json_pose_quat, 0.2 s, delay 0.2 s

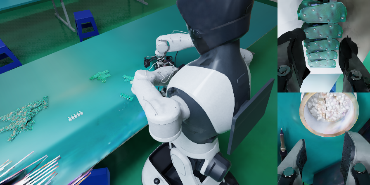R 476 -257 106, 0 0 -100, 77 -64 0, 40. L 276 -122 25, -2 13 -99, -99 -12 1, 35. Camera -174 501 999, 50 -42 -76, -65 -76 0
{"right": {"position": [0.476, -0.257, 0.106], "rotation": [0.000, -0.906, -0.424, 0.002], "gripper": 0.040}, "left": {"position": [0.276, -0.122, 0.025], "rotation": [0.042, -0.747, 0.661, 0.052], "gripper": 0.035}}

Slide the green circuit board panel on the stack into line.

{"right": {"rotation": [0.000, -0.906, -0.424, 0.003]}, "left": {"position": [0.278, -0.120, 0.021], "rotation": [0.043, -0.746, 0.663, 0.052], "gripper": 0.053}}
